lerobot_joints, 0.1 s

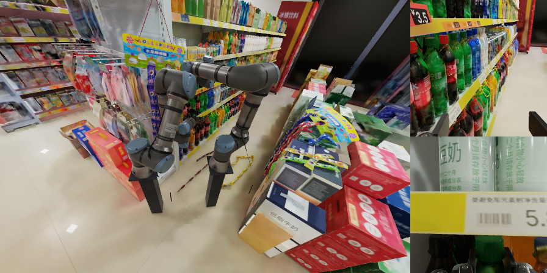R joints -57 -86 -100 -170 253 -178, 556 41 1070, 65 76 8, 76 -65 -1, 33. L joints -124 -125 -143 75 99 -2, 397 -126 763, 89 -41 -21, -42 -91 1, 88. Camera -576 3 1346, 75 -17 -63, -14 -99 9
{"right_j1.pos": -57.4, "right_j2.pos": -86.2, "right_j3.pos": -99.7, "right_j4.pos": -169.5, "right_j5.pos": 252.9, "right_j6.pos": -178.5, "right_grip.pos": 38, "left_j1.pos": -123.7, "left_j2.pos": -124.9, "left_j3.pos": -142.9, "left_j4.pos": 75.4, "left_j5.pos": 98.9, "left_j6.pos": -2.5, "left_grip.pos": 100}

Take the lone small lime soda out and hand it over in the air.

{"right_j1.pos": -57.9, "right_j2.pos": -83.6, "right_j3.pos": -106.1, "right_j4.pos": -158.9, "right_j5.pos": 252.6, "right_j6.pos": -176.9, "right_grip.pos": 0, "left_j1.pos": -123.7, "left_j2.pos": -124.9, "left_j3.pos": -142.9, "left_j4.pos": 75.4, "left_j5.pos": 98.9, "left_j6.pos": -2.5, "left_grip.pos": 100}
